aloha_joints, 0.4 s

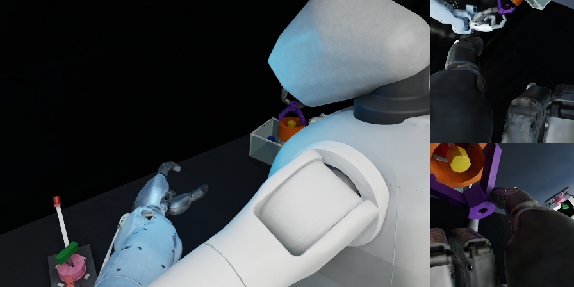R joints 77 -78 17 85 -96 27 19, 473 -380 213, -2 35 -94, -100 9 5, 26, tips -53 -76 197, -50 -109 198, -27 -76 98, -7 -80 92, 11 -87 83. L joints 30 -80 36 121 -67 -19 13, 365 129 232, 9 -91 -40, 100 8 4, 75, tips -59 54 199, -60 143 200, -22 76 100, -3 78 94, 16 85 83. Camera -194 547 797, 63 -56 -55, -66 -75 0
[0.520, -1.404, 0.622, 2.117, -1.167, -0.335, 0.227, 0.78, -0.059, 0.054, 0.199, -0.060, 0.143, 0.200, -0.022, 0.076, 0.100, -0.003, 0.078, 0.094, 0.016, 0.085, 0.083, 1.345, -1.363, 0.301, 1.479, -1.673, 0.469, 0.324, 0.27, -0.053, -0.076, 0.197, -0.050, -0.109, 0.198, -0.027, -0.076, 0.098, -0.007, -0.080, 0.092, 0.011, -0.087, 0.083]

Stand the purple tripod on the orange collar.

[0.520, -1.404, 0.622, 2.117, -1.167, -0.335, 0.227, 0.79, -0.059, 0.055, 0.199, -0.059, 0.143, 0.200, -0.022, 0.076, 0.100, -0.003, 0.078, 0.094, 0.016, 0.085, 0.083, 1.337, -1.358, 0.295, 1.481, -1.669, 0.462, 0.302, 0.11, -0.053, -0.076, 0.197, -0.050, -0.110, 0.198, -0.027, -0.076, 0.098, -0.007, -0.080, 0.092, 0.011, -0.087, 0.083]
